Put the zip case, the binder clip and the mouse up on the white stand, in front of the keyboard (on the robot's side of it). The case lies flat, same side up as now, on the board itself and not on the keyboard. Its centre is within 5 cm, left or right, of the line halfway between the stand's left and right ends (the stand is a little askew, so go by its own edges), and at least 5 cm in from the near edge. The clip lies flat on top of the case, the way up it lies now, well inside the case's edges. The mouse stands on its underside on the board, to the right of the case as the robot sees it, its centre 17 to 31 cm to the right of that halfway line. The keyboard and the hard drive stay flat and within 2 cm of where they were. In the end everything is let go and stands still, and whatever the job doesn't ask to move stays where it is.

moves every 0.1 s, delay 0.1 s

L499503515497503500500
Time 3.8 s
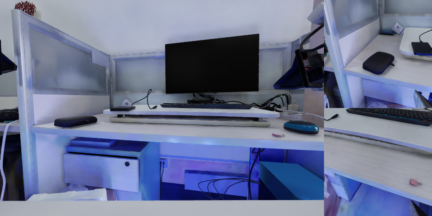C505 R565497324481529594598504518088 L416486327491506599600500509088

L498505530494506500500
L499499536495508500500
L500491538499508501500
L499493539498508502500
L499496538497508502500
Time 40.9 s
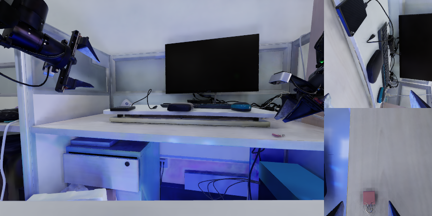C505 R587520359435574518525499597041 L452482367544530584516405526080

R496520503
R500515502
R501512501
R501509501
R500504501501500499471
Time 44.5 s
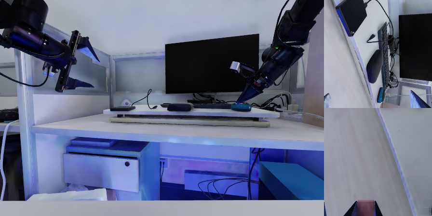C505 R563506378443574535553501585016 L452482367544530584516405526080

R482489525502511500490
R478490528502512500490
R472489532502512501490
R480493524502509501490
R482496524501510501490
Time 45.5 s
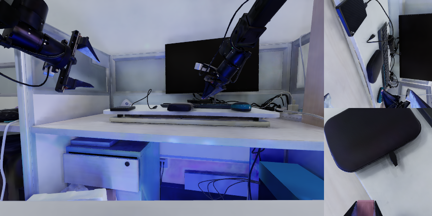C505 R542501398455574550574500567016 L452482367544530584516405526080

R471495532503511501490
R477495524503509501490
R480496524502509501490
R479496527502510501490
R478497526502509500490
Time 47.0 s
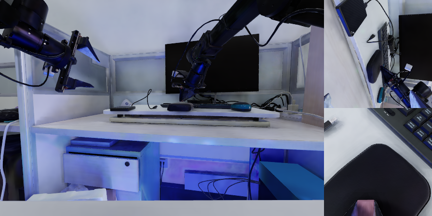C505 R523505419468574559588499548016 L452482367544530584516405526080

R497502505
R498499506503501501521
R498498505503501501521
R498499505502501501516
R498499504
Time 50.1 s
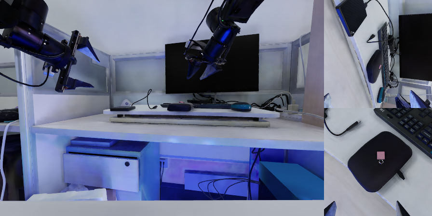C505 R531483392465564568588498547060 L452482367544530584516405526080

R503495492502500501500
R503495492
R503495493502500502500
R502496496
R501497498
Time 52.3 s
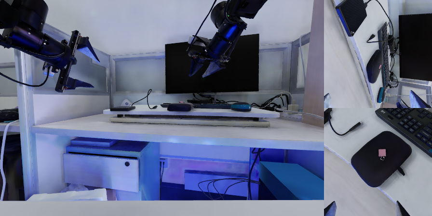C505 R532482388464562570588499547060 L452482367544530584516405526080

done
